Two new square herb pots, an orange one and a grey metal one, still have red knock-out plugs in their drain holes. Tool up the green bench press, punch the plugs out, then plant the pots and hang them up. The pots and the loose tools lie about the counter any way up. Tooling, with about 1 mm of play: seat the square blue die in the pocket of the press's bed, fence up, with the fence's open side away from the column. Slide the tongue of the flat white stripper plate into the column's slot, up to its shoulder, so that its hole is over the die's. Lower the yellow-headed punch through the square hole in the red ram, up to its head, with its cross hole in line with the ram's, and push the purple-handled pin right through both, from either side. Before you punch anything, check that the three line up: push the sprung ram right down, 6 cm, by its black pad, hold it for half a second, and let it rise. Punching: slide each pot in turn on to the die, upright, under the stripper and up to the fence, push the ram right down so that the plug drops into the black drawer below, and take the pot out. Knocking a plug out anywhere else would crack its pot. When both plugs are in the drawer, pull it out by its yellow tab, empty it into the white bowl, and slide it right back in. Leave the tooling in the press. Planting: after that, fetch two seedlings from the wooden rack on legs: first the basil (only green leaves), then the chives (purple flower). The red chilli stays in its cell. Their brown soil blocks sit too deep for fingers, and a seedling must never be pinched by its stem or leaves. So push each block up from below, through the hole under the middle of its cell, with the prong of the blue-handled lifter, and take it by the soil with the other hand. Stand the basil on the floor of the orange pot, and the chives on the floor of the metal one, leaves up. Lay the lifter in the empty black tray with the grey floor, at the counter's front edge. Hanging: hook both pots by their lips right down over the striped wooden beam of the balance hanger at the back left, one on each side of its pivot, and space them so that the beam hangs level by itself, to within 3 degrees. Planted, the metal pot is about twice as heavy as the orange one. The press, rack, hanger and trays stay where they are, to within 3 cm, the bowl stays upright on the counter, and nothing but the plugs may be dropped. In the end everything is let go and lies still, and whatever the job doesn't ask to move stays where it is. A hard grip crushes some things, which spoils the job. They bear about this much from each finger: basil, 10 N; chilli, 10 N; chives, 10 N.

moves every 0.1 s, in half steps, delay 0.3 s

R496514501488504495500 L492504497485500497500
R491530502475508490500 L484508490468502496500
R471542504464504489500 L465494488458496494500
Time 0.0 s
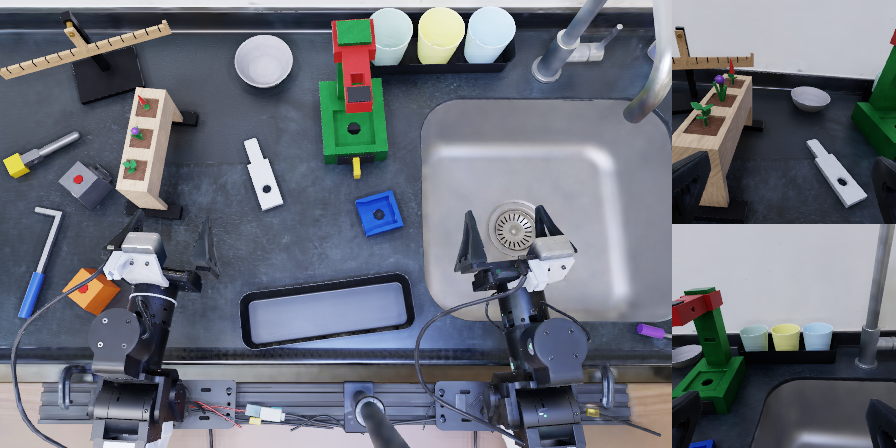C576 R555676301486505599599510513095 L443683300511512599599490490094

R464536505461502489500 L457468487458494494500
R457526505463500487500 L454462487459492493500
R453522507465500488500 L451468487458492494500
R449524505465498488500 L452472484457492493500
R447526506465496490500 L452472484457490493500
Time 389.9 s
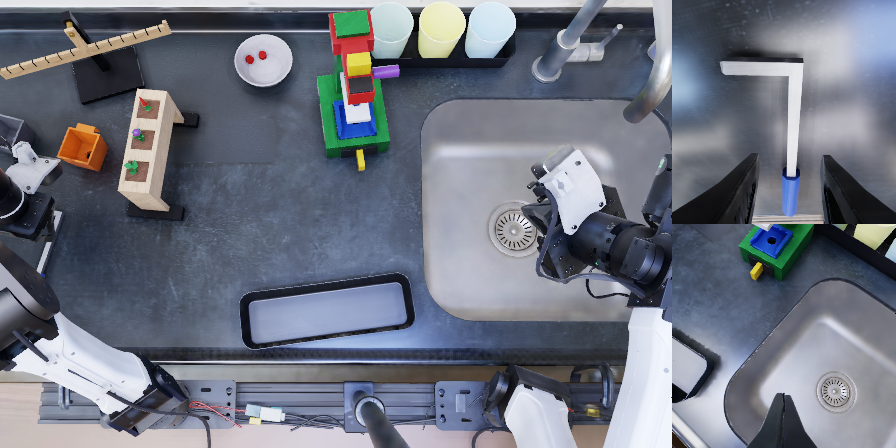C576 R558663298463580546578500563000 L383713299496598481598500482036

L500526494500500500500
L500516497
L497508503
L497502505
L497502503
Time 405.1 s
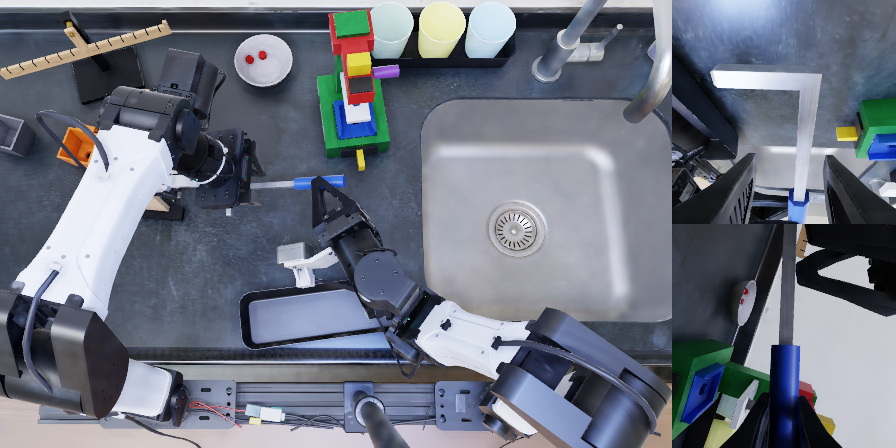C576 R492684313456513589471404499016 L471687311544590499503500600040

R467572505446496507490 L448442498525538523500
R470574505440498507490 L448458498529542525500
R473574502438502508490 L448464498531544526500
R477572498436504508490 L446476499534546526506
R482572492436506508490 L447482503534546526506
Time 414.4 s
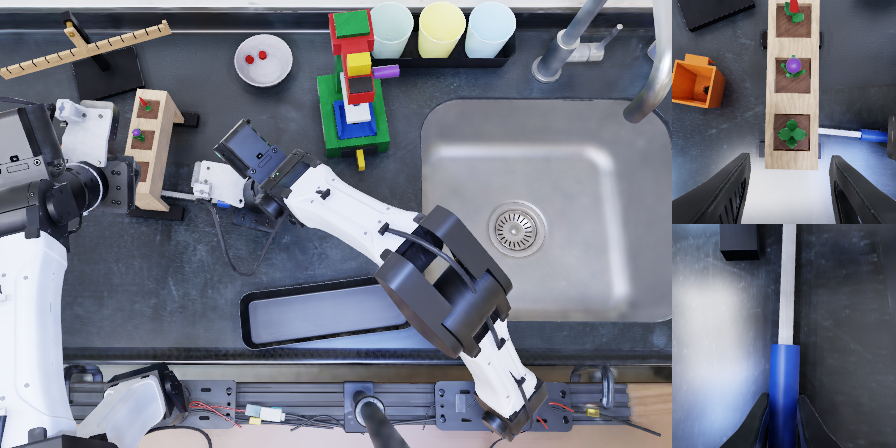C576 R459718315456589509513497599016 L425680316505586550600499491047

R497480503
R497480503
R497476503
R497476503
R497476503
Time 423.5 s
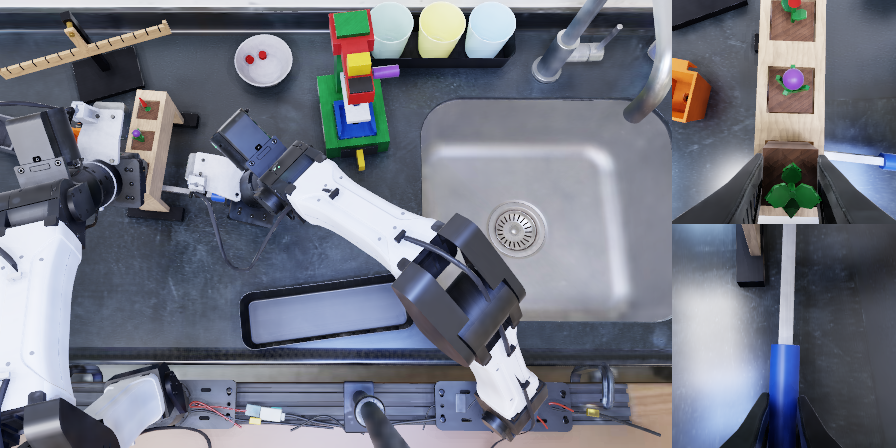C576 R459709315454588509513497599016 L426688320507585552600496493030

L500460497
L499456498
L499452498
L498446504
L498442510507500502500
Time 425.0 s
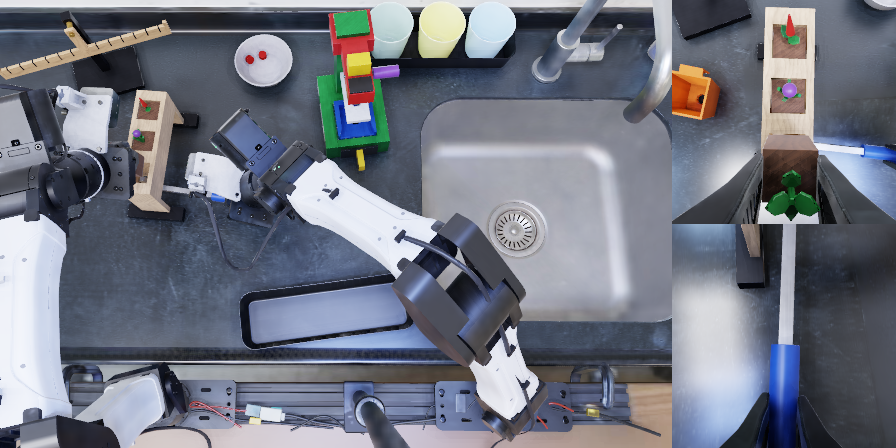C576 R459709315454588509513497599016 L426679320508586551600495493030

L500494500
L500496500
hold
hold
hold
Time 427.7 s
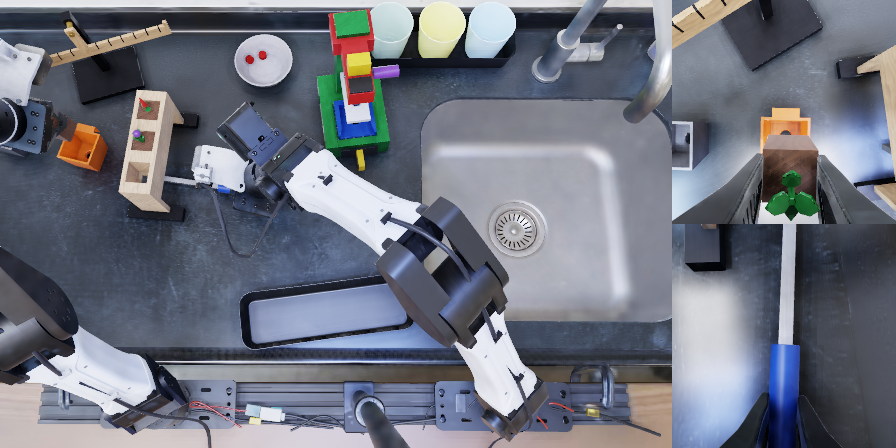C576 R459716321455589510513495599016 L396686337512590542597498476030

R506530510495498494490 L499564493489500496500
R504528510 L499562493489500496500
R504528507 L498556494492500497500
R501526510496500498490 L498556494492498497500
R502524514 L498554491489500496500
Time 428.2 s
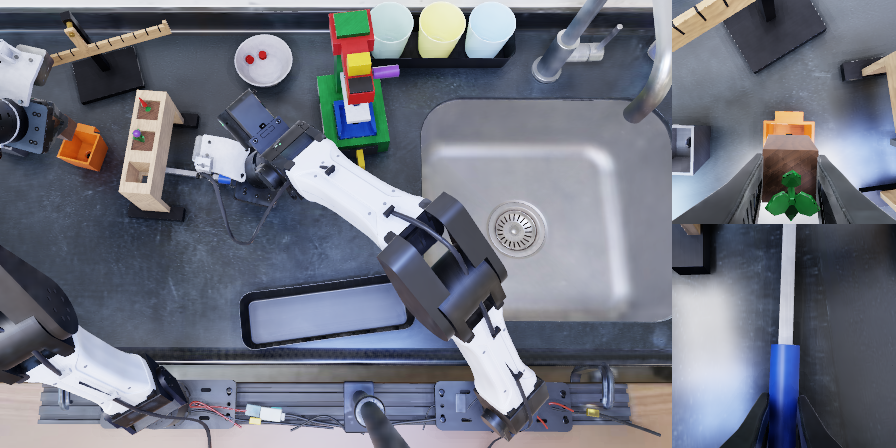C576 R460715324456589510513495599016 L396687338512589543597499476030

R500522518497500500490 L498548494492500497500
R497520521498500501490 L498546494492500497500
R496522514 L498546494492500497500
R498532504 L500542494492500497500
R499538496495498497490 L499532496493500498500
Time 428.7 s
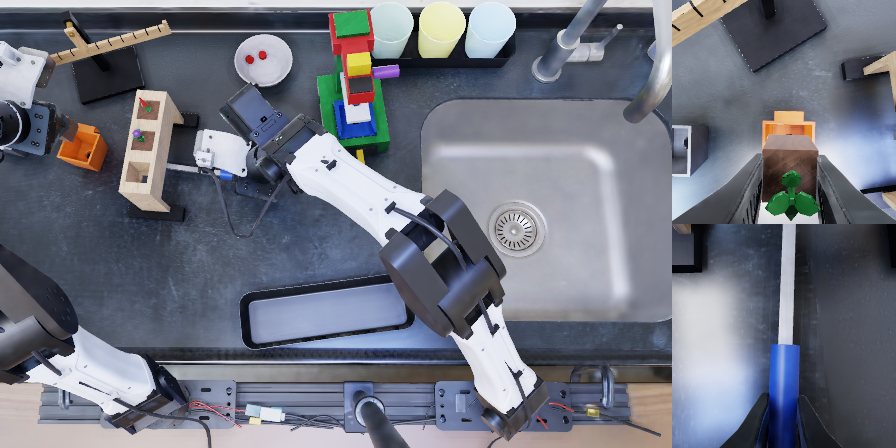C576 R460713327455589511514494599016 L396689338512589543597499476030

R498538494495498497490 L499514498
R498540494495498497490
R498540494495498497490
R497536497
R497524497
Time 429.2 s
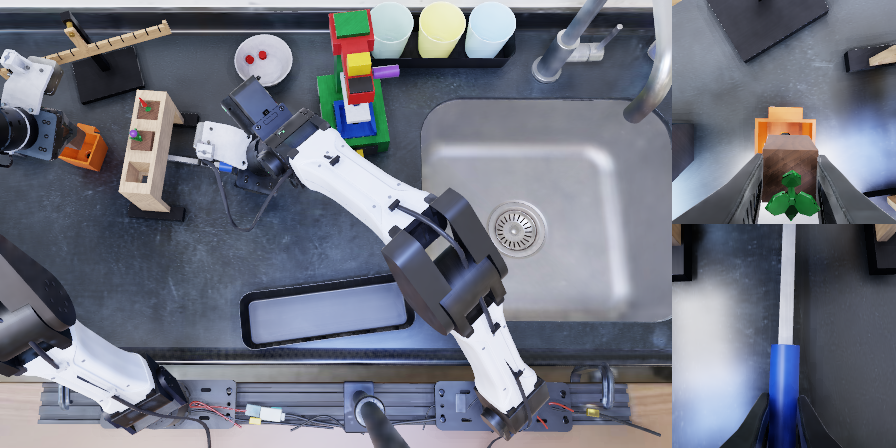C576 R460712328455588512514494599016 L396694337514591540597496476030

R497508500
R497498503
R497496503
hold
hold
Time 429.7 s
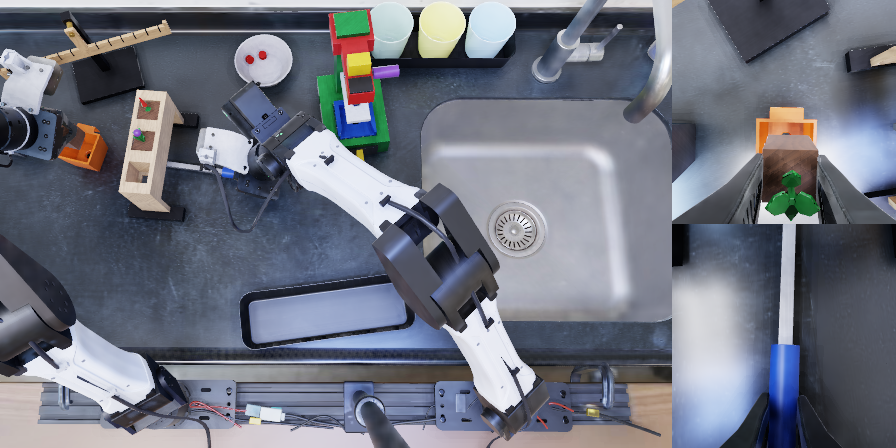C576 R460717328456589509514497599016 L396694337513591540597496476030

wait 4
L498504504
L494510508503502503500
L491516508
L491522508
L494532505
L495536504
L497536503
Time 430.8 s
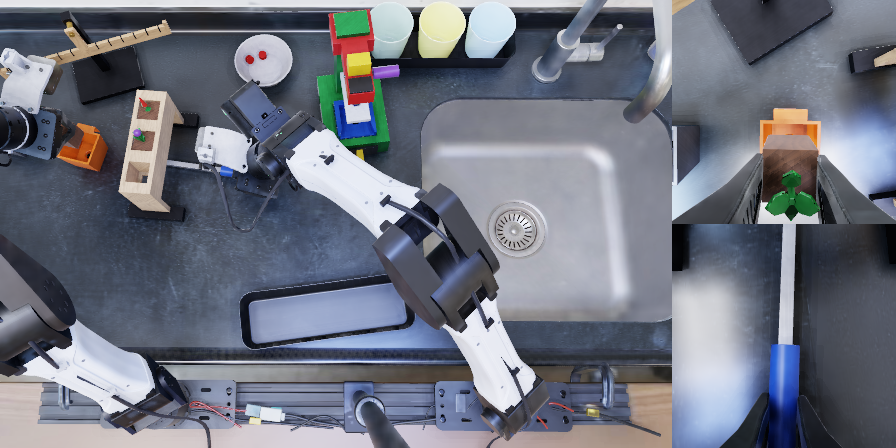C576 R460717328456589510514496599016 L395695338512590541597498475030

L497536503
L498534501500498500500
L498534501
L498530501
L500528500
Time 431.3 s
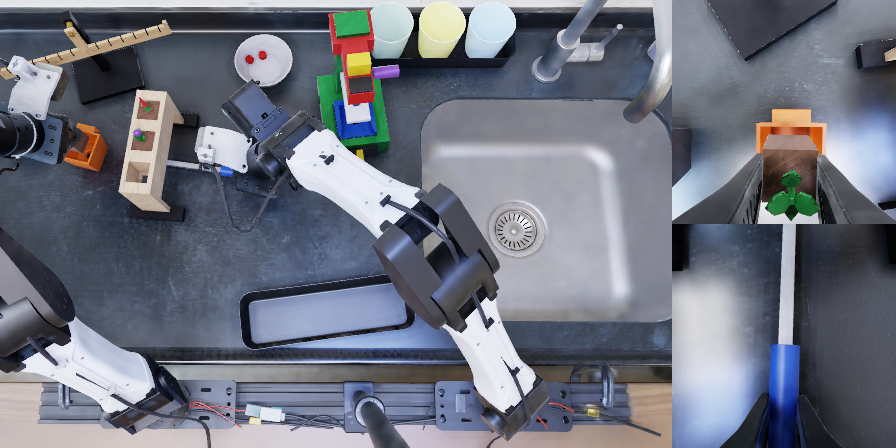C576 R460717328455589510514496599016 L395700338513591540597498474030

L501526502499498498500
L501524502
L500524503
L500524500
L502524499
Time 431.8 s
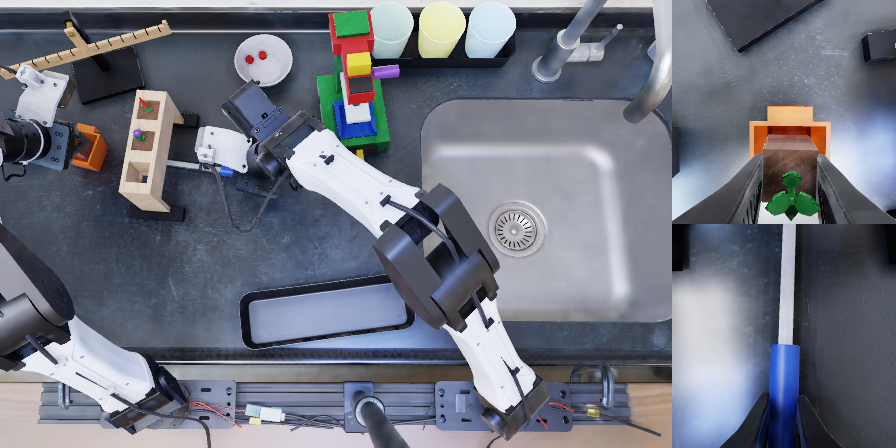C576 R460717328455589510514496599016 L395704337513591540597498475030

L502524499
L500518500
L498514501
L498512501
L498512501
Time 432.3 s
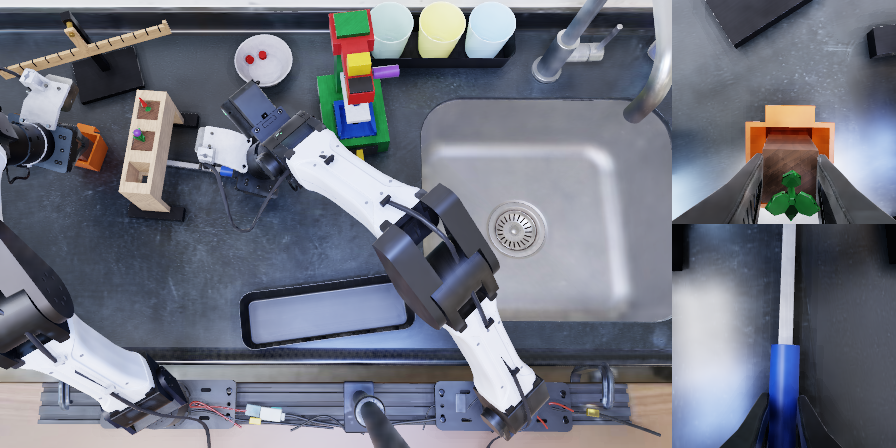C576 R460717328455589510514496599016 L395706337513591540597498475030

L500512500
L500512500
L500510500
L500506500
hold
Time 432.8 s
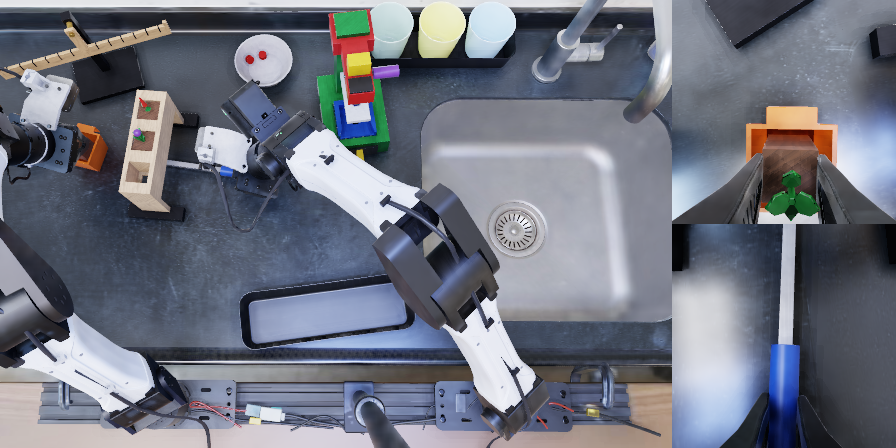C576 R460717328455589510514496599016 L395707337512591540597498475030

hold
hold
hold
L502500499
L502502499
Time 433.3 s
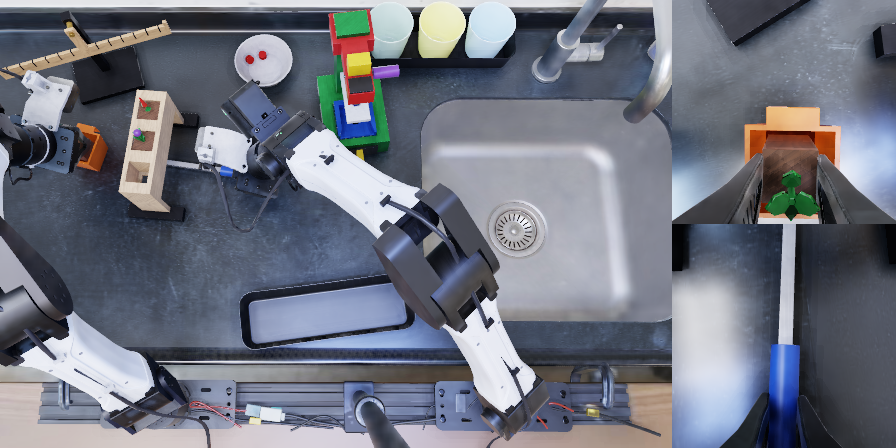C576 R460717328455589510514496599016 L395708337512591540597497475030

L500502497499502498505
L500500500500502500505
hold
hold
hold
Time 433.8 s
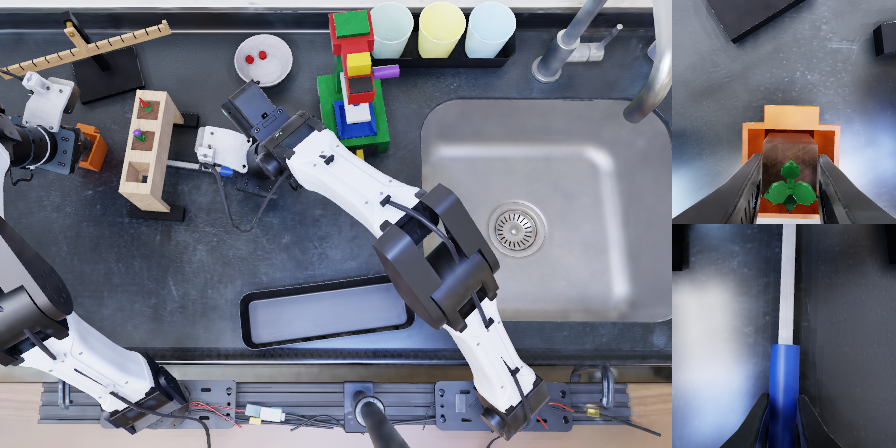C576 R460717328455589510514496599016 L395708337513591539597497476033

hold
hold
hold
hold
hold
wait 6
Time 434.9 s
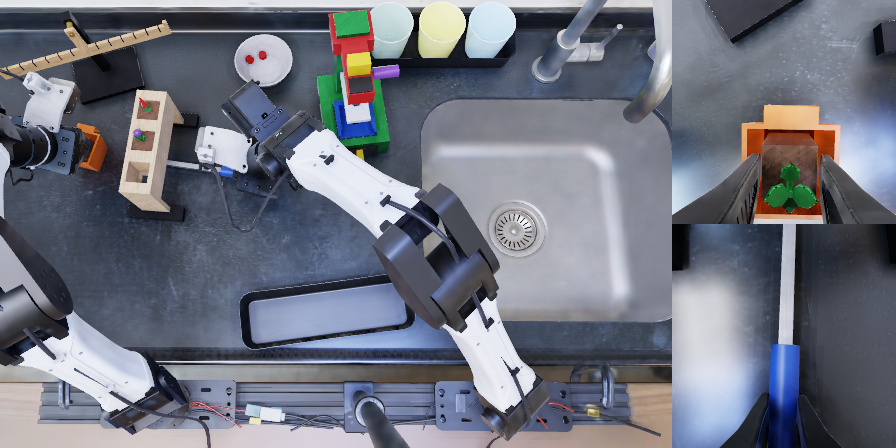C576 R460717328456589510513496599016 L395709337513591539597497475035

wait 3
R497498500 L500478500
R493496501503500503490 L500460500
R493496501 L503446497503500500500
R494496502 L506442492
R495496504 L510440484
R497496503 L510428484
R497496503 L514410485503496500500
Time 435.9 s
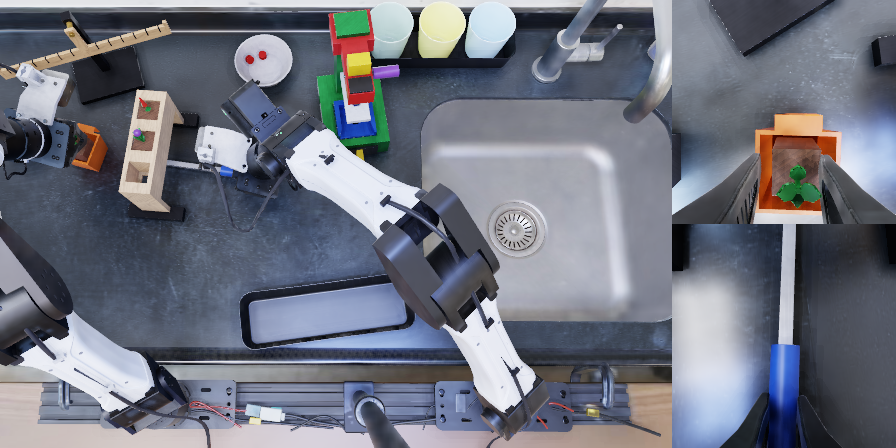C576 R460716328456589510513496599016 L394705338512591540597498475035

R497496503 L519396486503494500500
R497494503 L537396473503486500500
R497494503 L553402457502480499500
R497494503 L551430458499482498500
R497494503 L557438459499480498509
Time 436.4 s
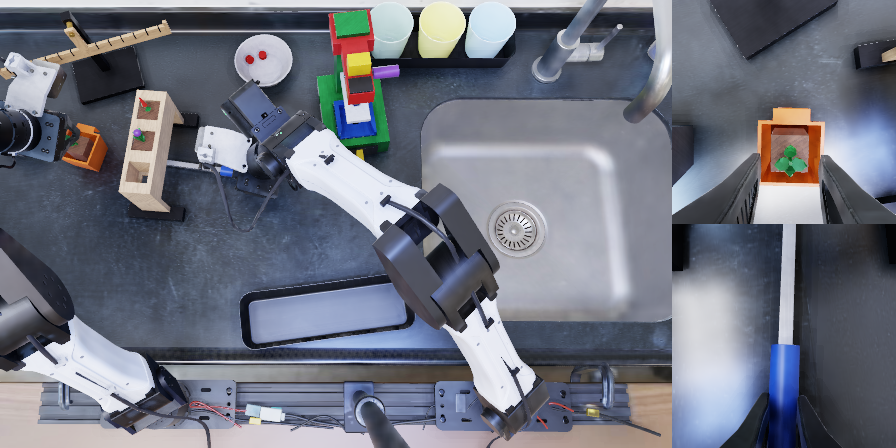C576 R460716328456589510513496599016 L395694338512591540597497476035

R498494501 L557448456499478498509
R500494500 L558450457499478498500
R502494499 L565438462507476502505
R500494497 L567438468514476504500
R502494499 L563450469514476504500
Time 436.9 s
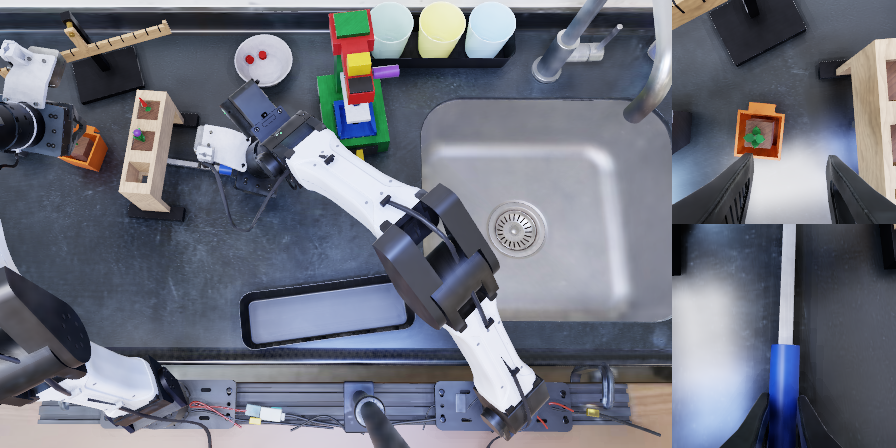C576 R459716329455589510514495599016 L404682334510590543598497483043

R502494499 L561462476514480504500
R502492499 L553472485517484504500
R502492499 L546482489515486505500
R500490500 L529496496514488504500
R500490500 L511504504511490504500
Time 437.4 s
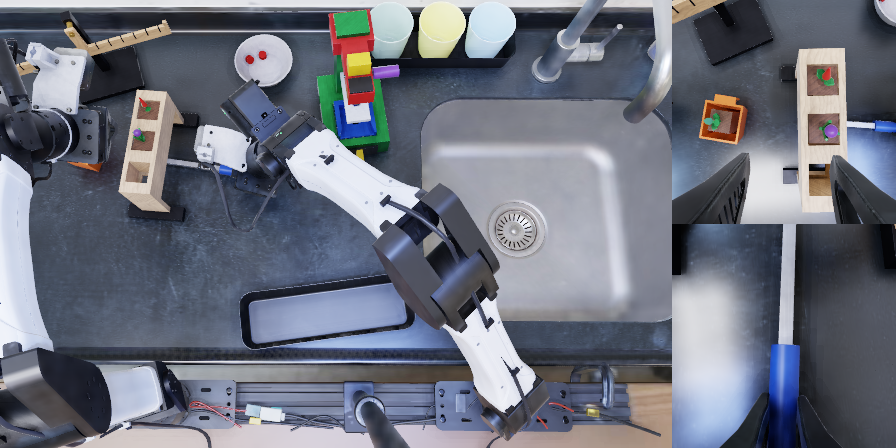C576 R459716328455589510514495599016 L419674329507588547599498489047

R500490500 L501510507508492503500
R500490500 L501506507508494503500
R500490500 L501506507508494503500
R500492500 L500510506508494503500
L498512504505494503500
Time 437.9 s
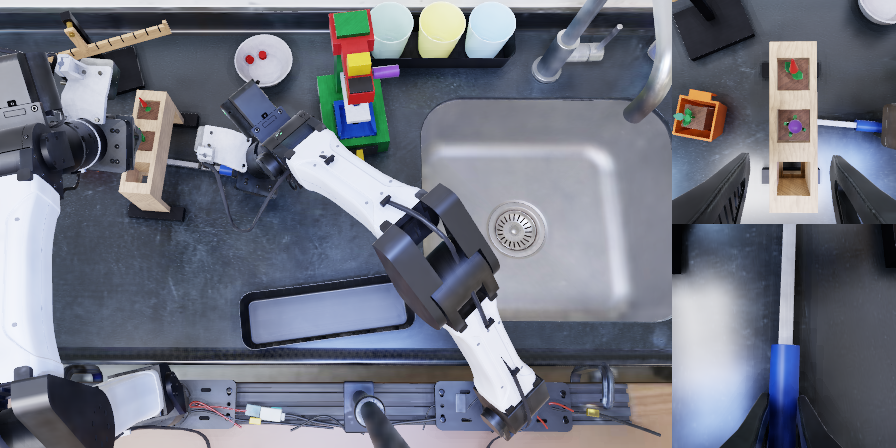C576 R459716328455589510514495599016 L425676327507587548599498490047

L498512507505494503500
L498512507505496503500
L498512507505496503500
L498510504504496505500
L497506505504494505500
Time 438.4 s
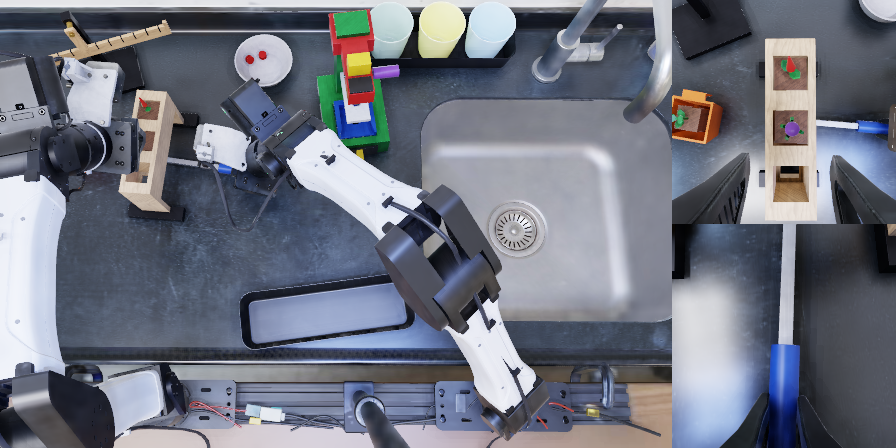C576 R459715329454588511514495599016 L426678328507587548599497490047

L497504505504494505500
L497504505505494503500
R498496501 L495504504505494503500
R498496501 L497502503504496502500
R497496503 L497496503
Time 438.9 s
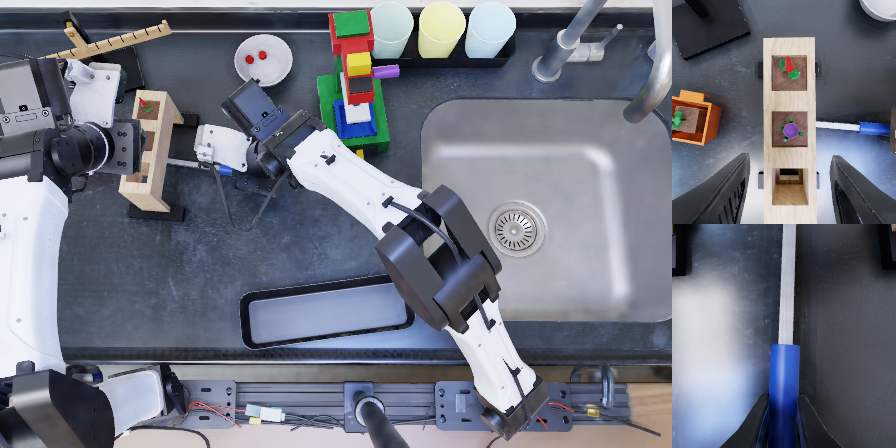C576 R460715328455589510514495599016 L426679328507587548599498490047

R497496503 L498492504
R497496503 L500492500
L502494499
L502494496
L502494496
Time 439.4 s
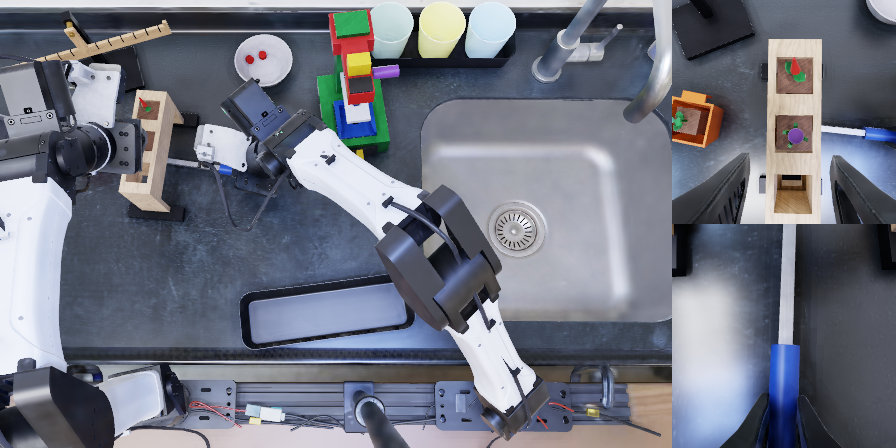C576 R460715328455589510514495599016 L425681329505587550600499492047

L500494497
L500496497
hold
hold
hold
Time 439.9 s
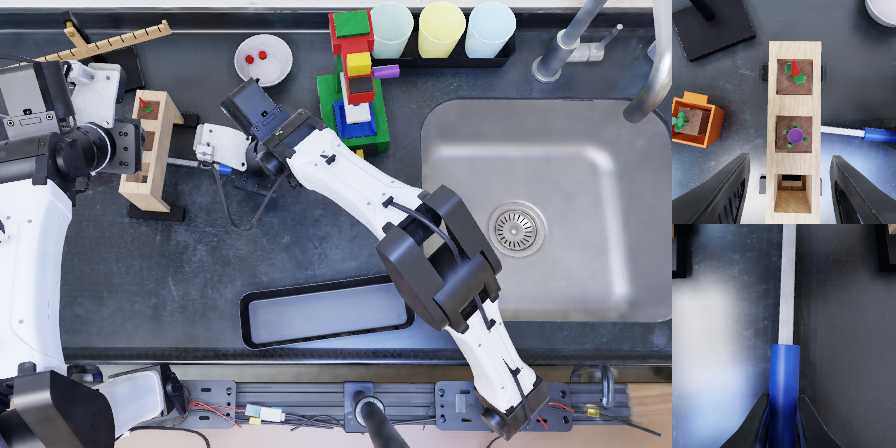C576 R459715328455589511514495599016 L425680329505586550600499492047

R503504497
R506506495498498501490
R507506496
R506506495
R506504495
R506504495
R506504495
R506504495
R503504495
R499502496
R496498498
R496494501
R497494503
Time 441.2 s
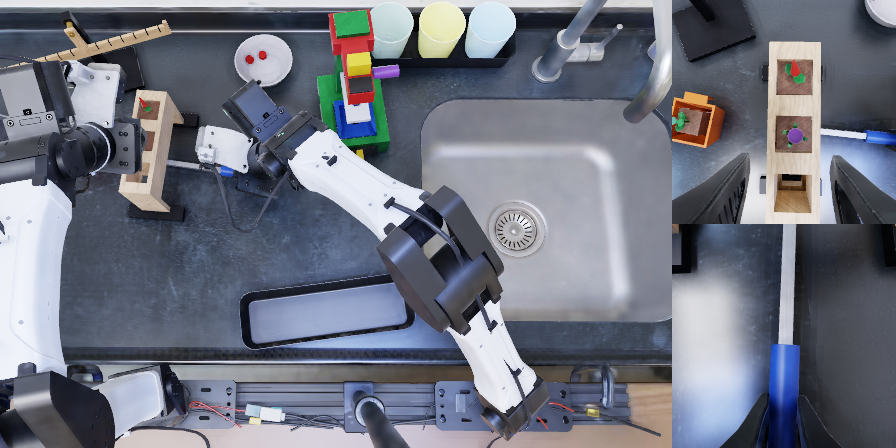C576 R460715327455589510514496599016 L425680329505586550600499492047

R497494503
R497492503
R497492503
R497490503
R496488501502498506490
R497486503502500506490
R495484504502500506490
R501486502
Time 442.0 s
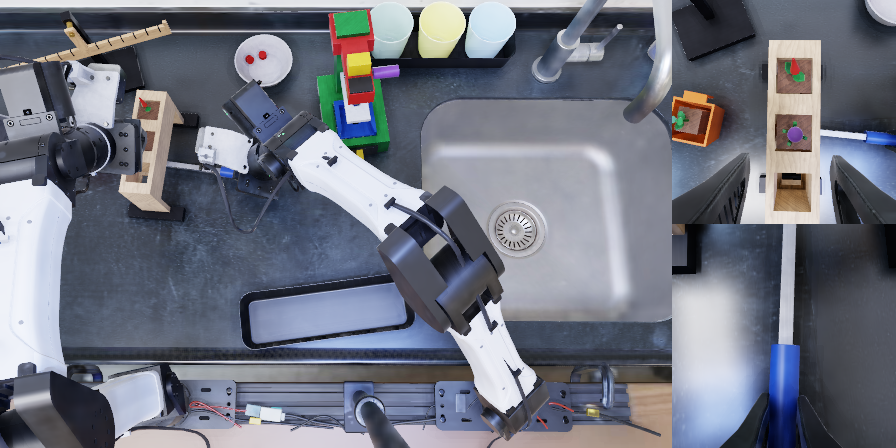C576 R460715327454589509513496599016 L425680328505586550600499492047

R504488499497502500490
R503486500
R503484503
R501482504498502501490
R500476506
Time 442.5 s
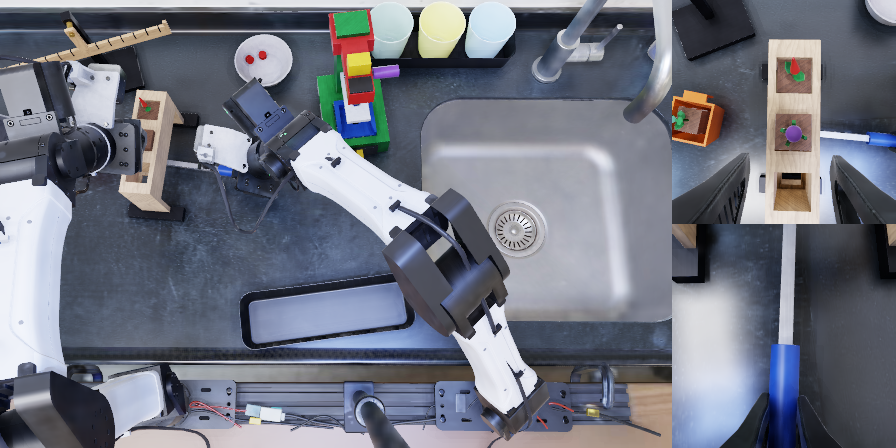C576 R460712327453587510512496599016 L425680328505586550600499492047

R498478507
R498480507
R498482507
R500482506
R500482506
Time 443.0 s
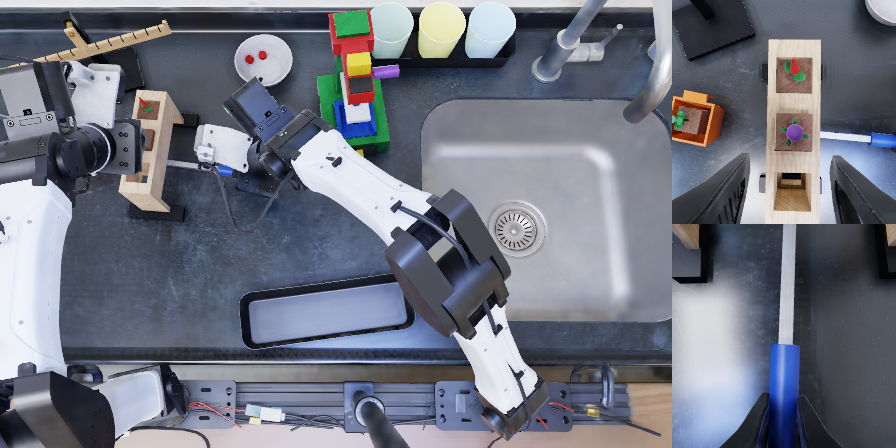C576 R460711327453588509512496599016 L425680328505586550600499492047

R500486506
R500490503
hold
hold
hold
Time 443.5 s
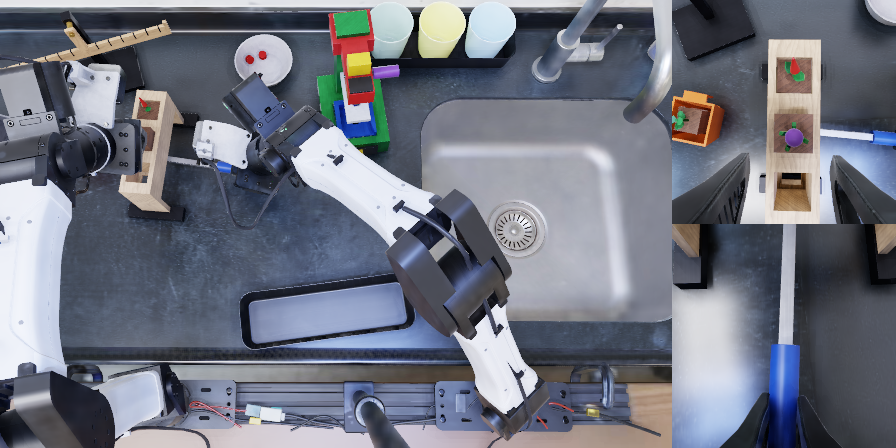C576 R460710327452587510513496599016 L425680328505586550600499492047

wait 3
L501504510504498502500
L500508521510496502500
L503520521510496502500
L508532522508498501500
L509530516507498499500
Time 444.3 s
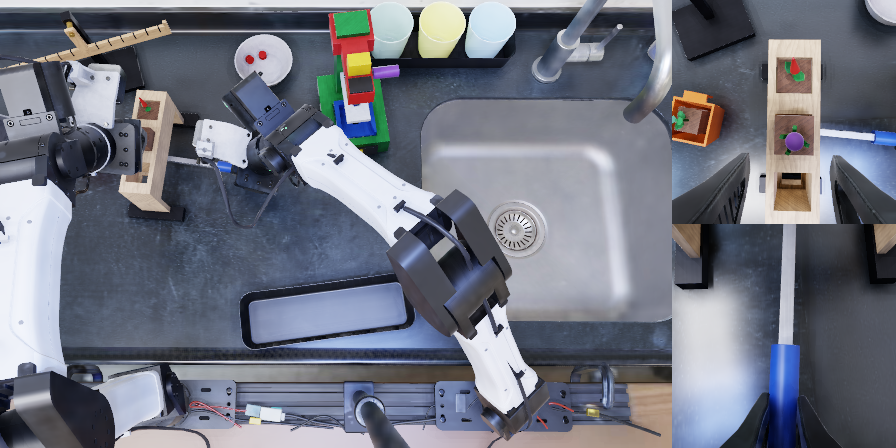C576 R460709327452587509513496599016 L425680328505586550600499492047

L509526519506498498500
L506524519506496498500
L507524518
L507530518
L507530518500498497500
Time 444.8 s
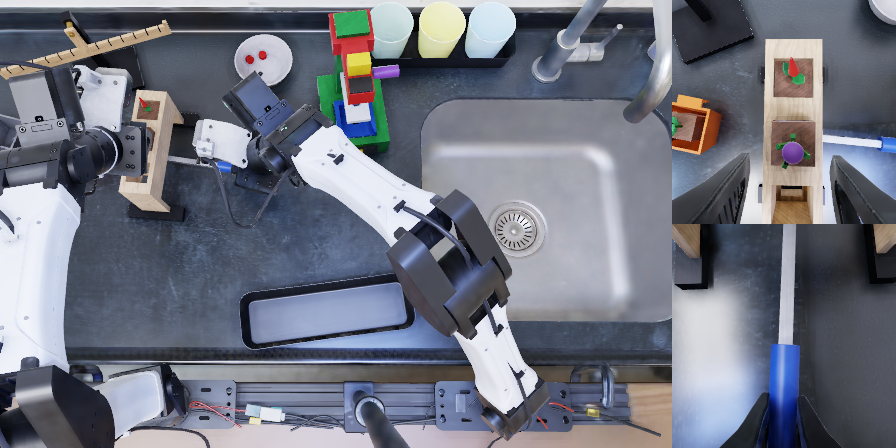C576 R460709327452587509513497599016 L426683330504585552600500492047

L506530516
L506536516
L506542516
L506542513495498497500
L506538513495498497500
